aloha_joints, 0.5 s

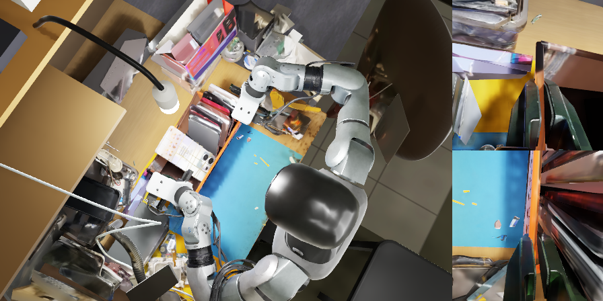R joints -44 -66 29 -3 13 11 74, 266 -150 85, 4 52 -85, 99 9 10, 4. L joints -43 43 -37 -15 -89 22 59, 355 92 74, 78 -8 -62, 5 -98 20, 3. Camera 134 123 1142, 11 -17 -98, -84 -54 0
[-0.752, 0.745, -0.642, -0.255, -1.546, 0.387, 1.034, 0.04, -0.760, -1.147, 0.512, -0.058, 0.226, 0.191, 1.292, 0.05]

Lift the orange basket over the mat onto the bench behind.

[-0.785, 0.735, -0.617, -0.245, -1.536, 0.368, 1.032, 0.00, -0.800, -1.162, 0.482, -0.041, 0.228, 0.178, 1.286, 0.00]
